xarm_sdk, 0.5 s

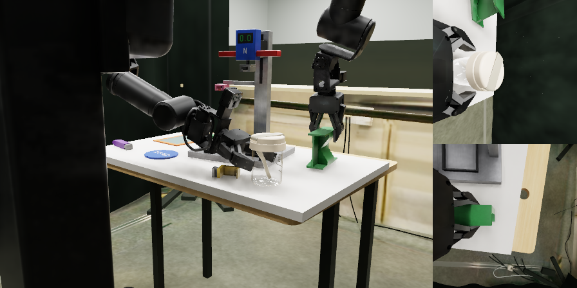R 419 -261 78, 17 3 -99, 17 -99 0, 45. L 162 -235 48, 7 -93 -35, -100 -7 0, 93. Camera -553 -718 276, 73 65 -21, 67 -75 0
right.set_servo_cartesian([419.4, -260.6, 77.9, -179.9, -9.9, 9.6])
right.set_gripper_position(358)
left.set_servo_cartesian([161.6, -235.3, 47.9, -179.9, -69.5, -86.0])
left.set_gripper_position(743)

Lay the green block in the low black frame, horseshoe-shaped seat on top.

right.set_servo_cartesian([390.5, -251.1, 137.8, -173.1, -16.9, 6.1])
right.set_gripper_position(248)
left.set_servo_cartesian([158.3, -197.9, 59.6, -180.5, -69.2, -85.4])
left.set_gripper_position(751)
